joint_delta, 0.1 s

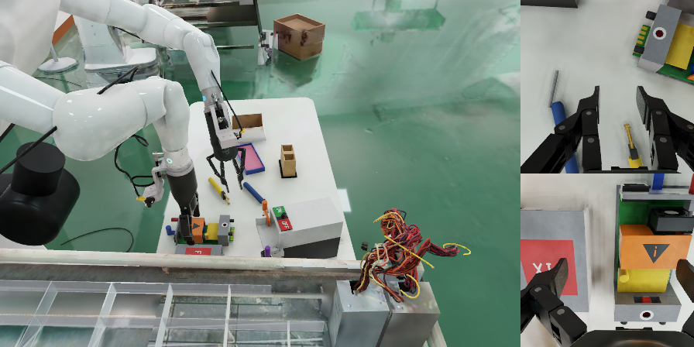R joints 100 -78 -91 73 -108 -80 -28, 383 -91 60, 3 1 -100, -5 100 1, 99. L joints -85 63 63 -72 101 57 -48, 482 51 103, 24 -49 -84, -92 -38 -4, 36. Camera 623 -801 876, -5 77 -64, 100 6 -1

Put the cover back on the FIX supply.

R503542508486518510445501 L500500500500500500500501
